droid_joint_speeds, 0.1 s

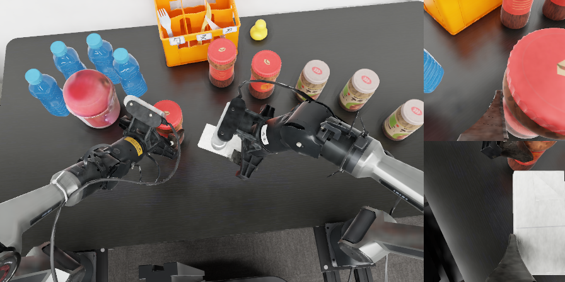R joints 47 71 -56 7 52 -20, 189 -71 190, 22 38 -90, 89 -46 2, 49. L joints -38 82 -31 0 -8 -3, 285 76 101, 58 -48 -67, -63 -77 1, 68. Camera -46 -5 895, 34 -2 -94, -11 -99 -1

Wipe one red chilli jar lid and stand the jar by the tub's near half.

[0.19, 0.47, -0.64, 0.01, 0.31, -0.16, 0.66, -0.17, -0.62, 0.49, 0.11, 0.12, -0.12, 0.47]
